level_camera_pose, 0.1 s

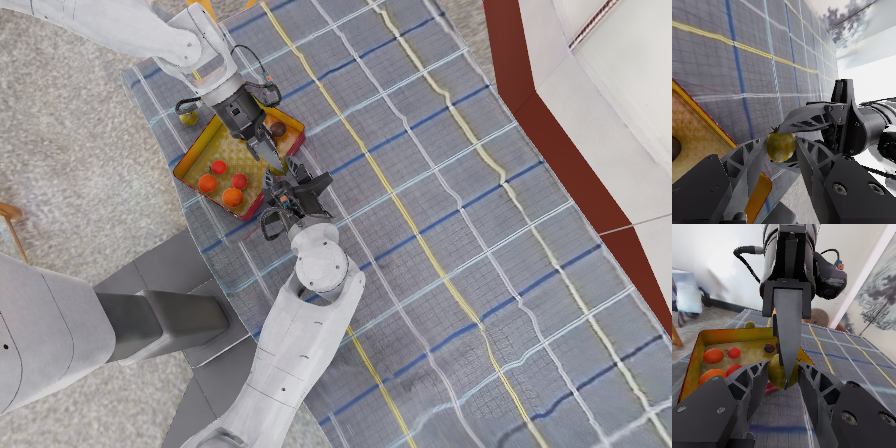R -108 752 263, -40 38 83, 85 -20 50, 32. L -110 752 265, 48 67 -57, 22 -72 -66, 29. Camera 878, 0 98 20, 100 0 0
R473688316460538583585480550032 L472688316548567443522428434029

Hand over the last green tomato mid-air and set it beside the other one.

L472688316548567443522428434027
